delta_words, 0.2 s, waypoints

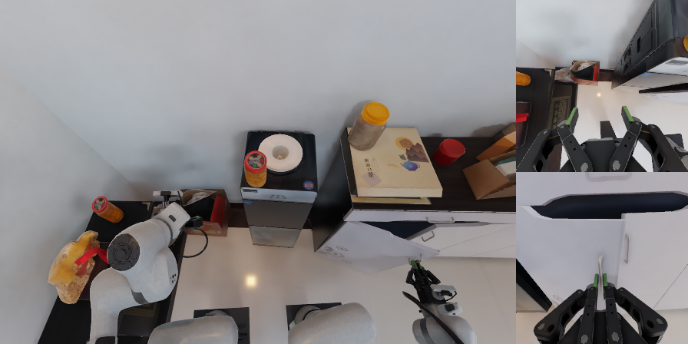R 666 1111 166, 4 20 98, 100 0 -4, 8. L -283 758 261, 0 87 50, 100 -3 4, 86. Camera 1305, -3 86 51, 100 4 0

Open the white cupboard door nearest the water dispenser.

R left 41 up 3 near 58 tipnear 3 close 8
